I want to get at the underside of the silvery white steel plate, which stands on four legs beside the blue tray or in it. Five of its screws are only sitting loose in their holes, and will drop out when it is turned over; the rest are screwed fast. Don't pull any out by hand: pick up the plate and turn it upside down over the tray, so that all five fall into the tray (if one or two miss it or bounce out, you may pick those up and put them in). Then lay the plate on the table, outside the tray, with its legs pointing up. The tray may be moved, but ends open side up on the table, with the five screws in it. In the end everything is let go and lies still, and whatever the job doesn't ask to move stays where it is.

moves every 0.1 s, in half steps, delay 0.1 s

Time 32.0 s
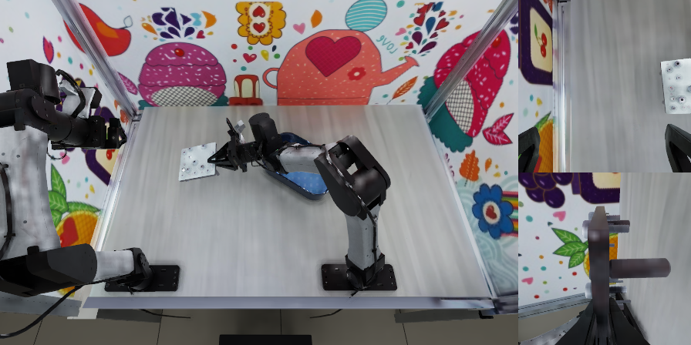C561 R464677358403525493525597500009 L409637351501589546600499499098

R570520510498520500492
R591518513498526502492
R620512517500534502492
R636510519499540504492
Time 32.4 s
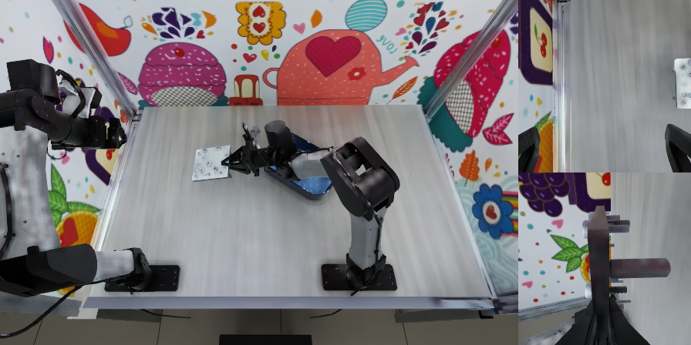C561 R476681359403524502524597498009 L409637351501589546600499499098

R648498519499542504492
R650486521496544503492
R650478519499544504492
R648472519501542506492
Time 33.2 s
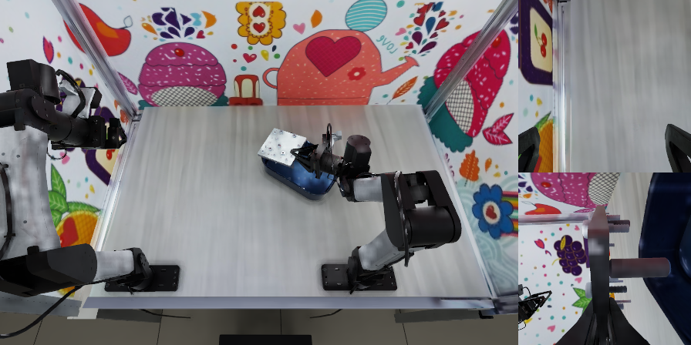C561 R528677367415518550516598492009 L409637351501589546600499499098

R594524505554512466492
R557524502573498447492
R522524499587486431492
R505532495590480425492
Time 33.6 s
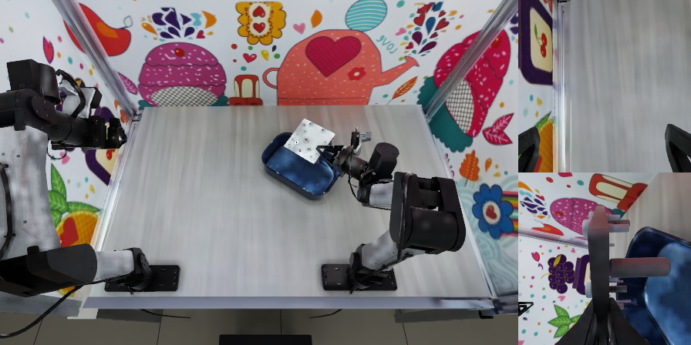C561 R545677369424514563528595513009 L409637351501589546600499499098

R504534497594482420492
R504534499595482418492
R504534501597484417492
R502534502599484417492
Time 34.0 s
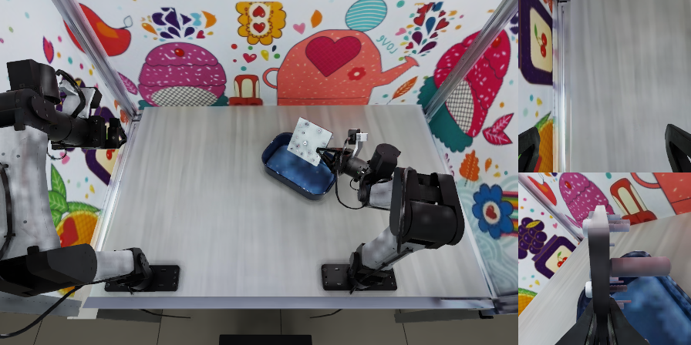C561 R545678369422512562557554561009 L409637351501589546600499499098

R503530504599484417492
R502526502597484417492
R504522501597484417492
R505518503597484417492
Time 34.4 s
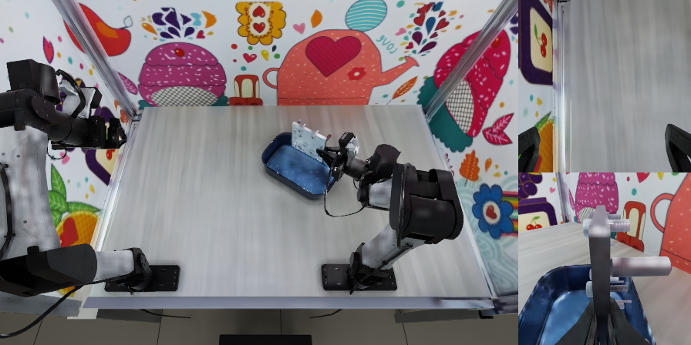C561 R545678369422511561560490579009 L409637351501589546600499499098

R503516504599484417492
R503512506601482417492
R501510506602482419492
R501508508602482419492
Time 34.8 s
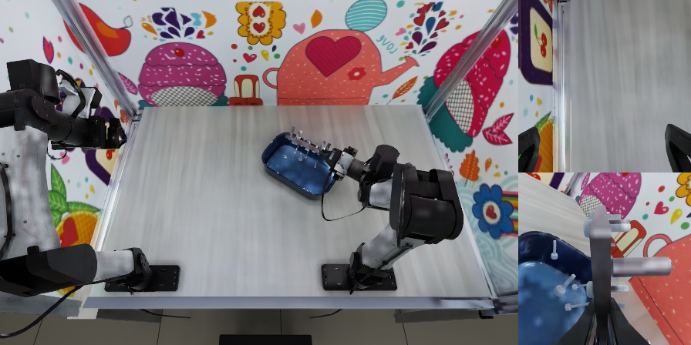C561 R545680368421513560538433564009 L409637351501589546600499499098

R501504510593484426492
R501506508583486434492
R501502510565490448492
R501500510551492460492
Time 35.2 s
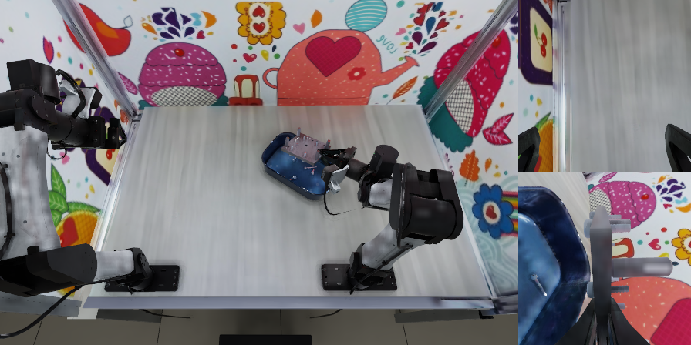C561 R545681368421514559507405532009 L409637351501589546600499499098

R501500510531494475492
R501500510516498488492
R501500510507500495492
R501500510
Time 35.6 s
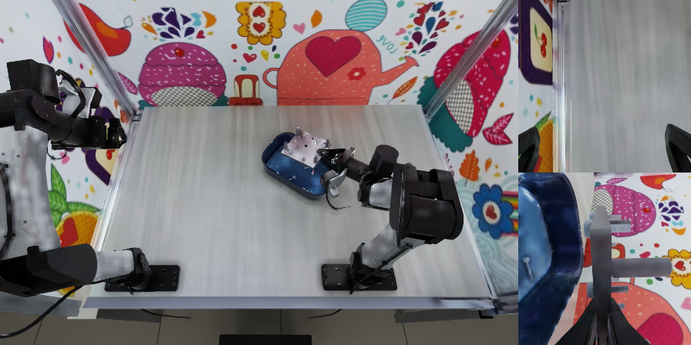C561 R545681368421514559490401510009 L409637351501589546600499499098

R501504508
R501506508
R501504508
R501504508
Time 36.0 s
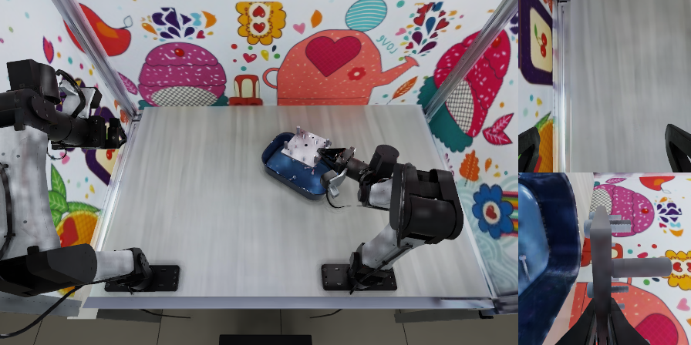C561 R545680368421513560490401508009 L409637351501589546600499499098

R501506506
R501510504
R500508502
R500504502
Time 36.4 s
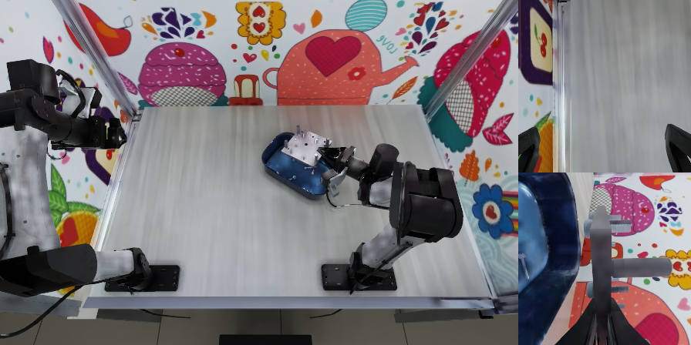C561 R545680369421513560490401508009 L409637351501589546600499499098

hold
hold
hold
hold
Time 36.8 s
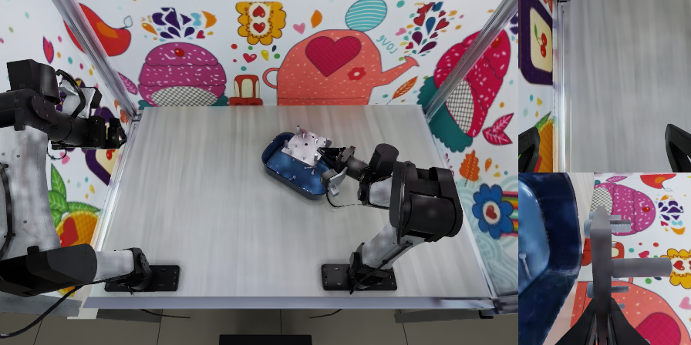C561 R545681369421514560490401509009 L409637351501589546600499499098

hold
R481490493
R462480485
R427466470
R402452453
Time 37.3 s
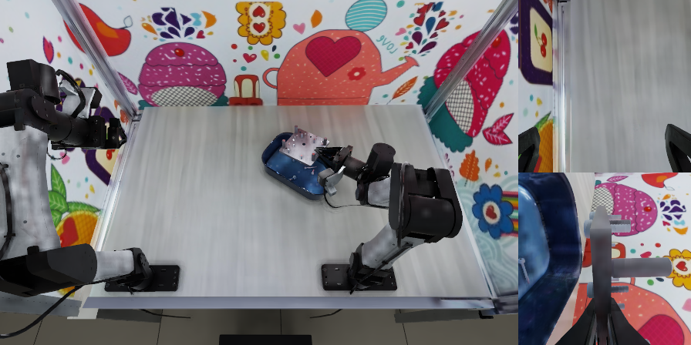C561 R542680369421514560490401510009 L409637351501589546600499499098

R382462438496502499492
R376476439491508495492
R379492445488514486492
R388504453487520478492
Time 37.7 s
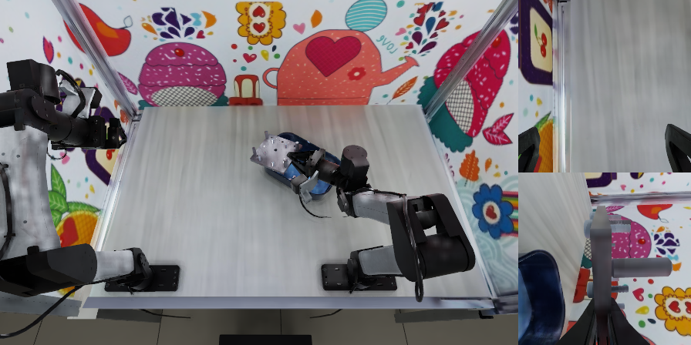C561 R518673358417518552486402513009 L409637351501589546600499499098

R398518466488524471492
R401510484494524471492
R411524501498526474492
R422552503497524476492
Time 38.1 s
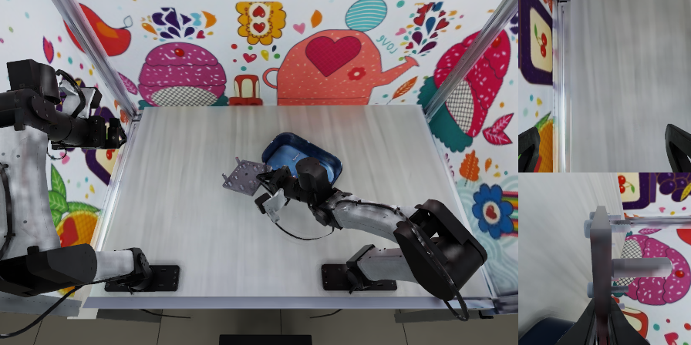C561 R497681346422541547468409526009 L409637351501589546600499499098

R453580509497522482492
R473582512501520490492
R492562515506516497504
R505558507506512499500
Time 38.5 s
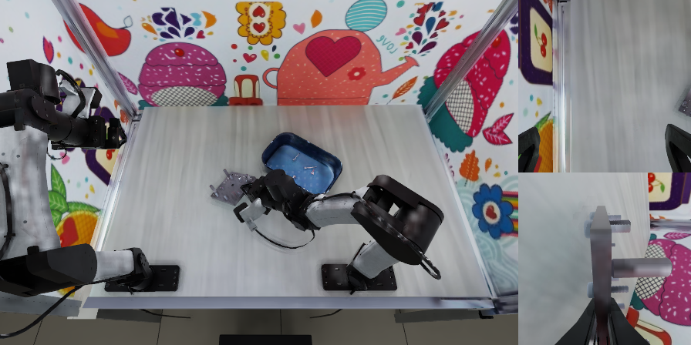C561 R487694344428550548460414531009 L409637351501589546600499499098

R516554500504508499508
R527560488501506496500
R528562484497504492500
R532572481494504489500
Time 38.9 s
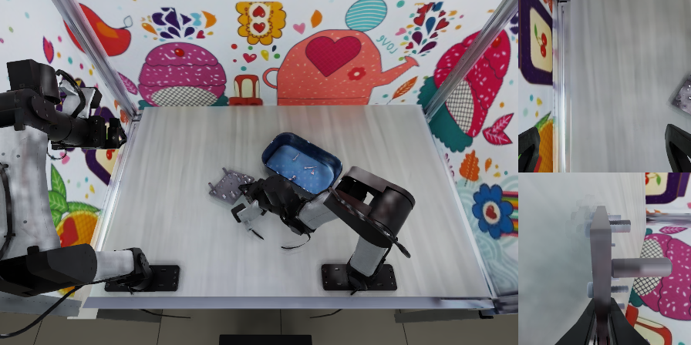C561 R486699346428544553465410528009 L409637351501589546600499499098

R531568479492504485500
R535566477490504483500
R537562477489504481500
R537564475489504481500
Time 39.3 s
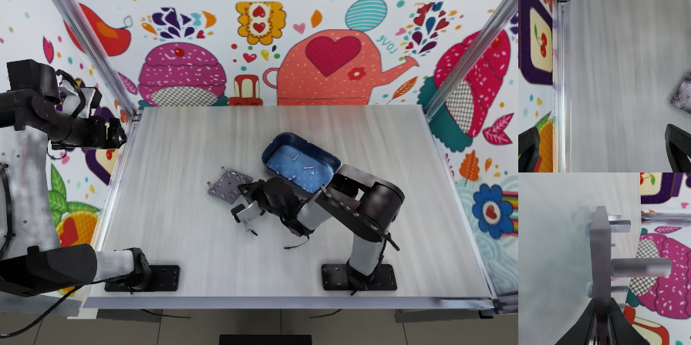C561 R485700347427540555468409525009 L409637351501589546600499499098

R537562475489504481500
R537564475489504481500
R533560477489502481500
R528552482490502485500
R524546484490502487500
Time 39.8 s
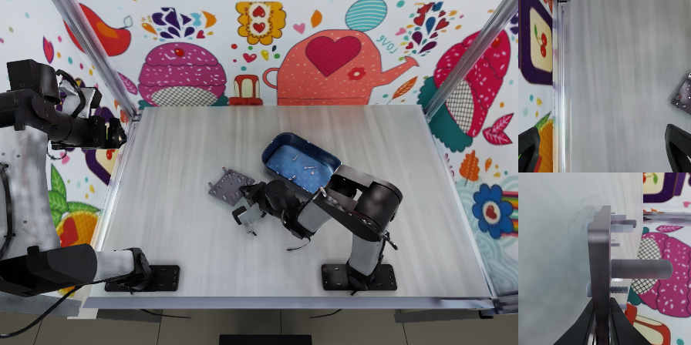C561 R486701346427541555468409525010 L409637351501589546600499499098

R520540487490502487500
R520540487490502487500
R521538489490502487500
R530544482490502487514
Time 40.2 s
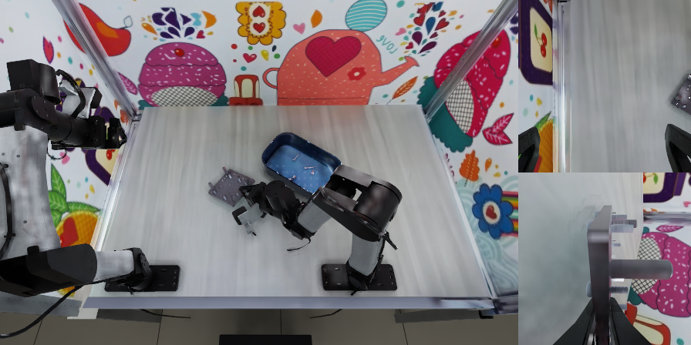C561 R486701346427541555468409525011 L409637351501589546600499499098

R539550474490500487514
R538528472497500494509
R535506475
R538488472498500498507
